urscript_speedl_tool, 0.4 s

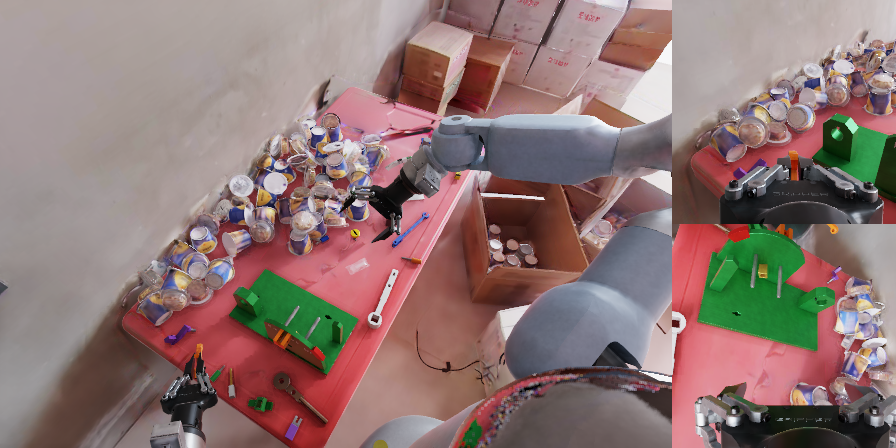R 44 709 521, -63 77 -11, -74 -56 37, 104. L -277 764 246, -19 43 88, 98 9 17, 9. Camera 906, 0 80 60, 100 0 0

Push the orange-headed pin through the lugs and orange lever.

speedl(in_tool([0.000, 0.000, 0.000, 0.00, 0.00, 0.00]), a=5) # right
rq_move(0) # right
speedl(in_tool([0.092, 0.156, -0.056, -0.89, -0.41, 0.63]), a=5) # left
rq_move(255) # left
